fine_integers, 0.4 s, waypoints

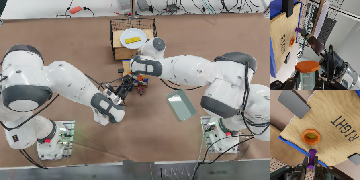R 451 2 132, 34 36 -87, -73 69 0, 14. L 299 11 182, 82 -57 0, 20 28 94, 27. Camera -185 17 1055, 40 -1 -91, -4 -100 -1
45111,246,13222,-10540,24393,2735,1412,29902,1130,18213,12595,9782,4802,2715

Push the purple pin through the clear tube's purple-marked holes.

44899,274,21607,-11892,24270,2791,13,29901,1154,18213,12603,9778,4811,7
